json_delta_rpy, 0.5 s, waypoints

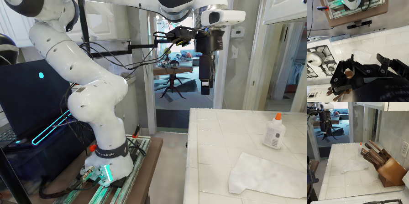R 345 26 268, 3 -10 -99, 19 98 -10, 88. Camera 308 -430 417, -26 89 -37, 96 25 -7

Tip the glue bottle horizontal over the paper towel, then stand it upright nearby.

{"arm": {"position": {"x": 174.7, "y": 109.8, "z": -65.6}, "rotation": {"roll": -0.4, "pitch": -17.1, "yaw": -18.1}}}
